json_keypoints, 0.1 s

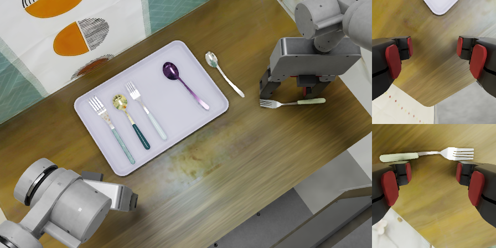R 350 -313 18, -1 1 -100, 57 82 0, 106. L 372 268 97, 0 1 -100, -70 -71 -1, 106. Camera 222 128 1032, 20 -14 -97, -56 -83 0
{"right": {"points": [351.1, -314.3, 137.9, 314.5, -365.4, 17.8, 385.8, -261.5, 18.0]}, "left": {"points": [371.8, 267.2, 217.1, 327.6, 223.3, 96.7, 416.4, 312.7, 97.5]}}

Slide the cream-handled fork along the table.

{"right": {"points": [341.1, -308.8, 138.7, 297.3, -354.5, 18.9, 381.5, -260.8, 18.6]}, "left": {"points": [371.8, 267.2, 217.1, 327.6, 223.4, 96.7, 416.4, 312.7, 97.5]}}
